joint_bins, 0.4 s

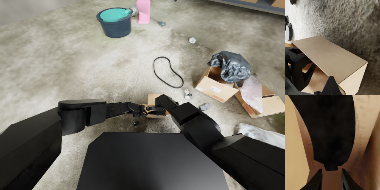R joints -29 -3 28 -32 35 53 49, 491 -105 31, -3 -23 -97, 100 -7 -2, 24. L joints 38 -18 -97 48 -59 14 28, 465 16 79, -1 -75 -66, 1 66 -75, 0. Torso joints 326. Base. Camera 216 27 768, 51 3 -86, 2 -100 -2

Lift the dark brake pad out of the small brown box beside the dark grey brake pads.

125 128 132 140 131 122 116 47 128 128 128 128 128 128 128 0 128 128 128 128
